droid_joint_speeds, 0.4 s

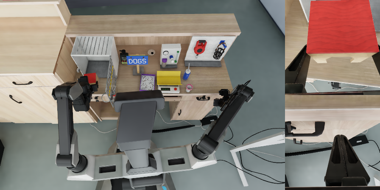R joints -45 155 -50 -61 32 -27, 336 -585 -41, 71 -7 -70, -9 -100 0, 0. L joints -7 141 -42 -81 9 -2, 484 292 95, 90 4 -43, 5 -100 0, 80. Camera -109 -16 997, 46 -3 -89, -10 -100 -2

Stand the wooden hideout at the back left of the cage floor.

[0.00, 0.00, 0.00, 0.00, 0.00, 0.00, 1.00, 0.01, 0.05, 0.00, -0.07, -0.01, 0.02, 0.63]
